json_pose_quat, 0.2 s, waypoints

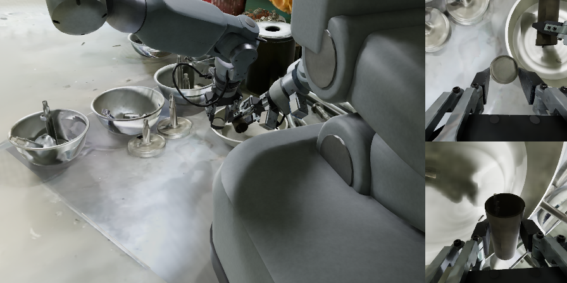R 427 52 38, 49 55 -67, -11 80 58, 36. L 334 137 111, 41 0 -91, 0 -100 0, 38. Camera -673 483 730, 80 -26 -54, -31 -95 0
{"right": {"position": [0.427, 0.052, 0.038], "rotation": [0.260, 0.029, 0.914, 0.311], "gripper": 0.036}, "left": {"position": [0.334, 0.137, 0.111], "rotation": [0.001, 0.978, 0.000, 0.208], "gripper": 0.038}}

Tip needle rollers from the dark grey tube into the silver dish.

{"right": {"position": [0.413, 0.050, 0.041], "rotation": [0.262, 0.031, 0.913, 0.311], "gripper": 0.024}, "left": {"rotation": [0.002, 0.978, -0.001, 0.209], "gripper": 0.032}}
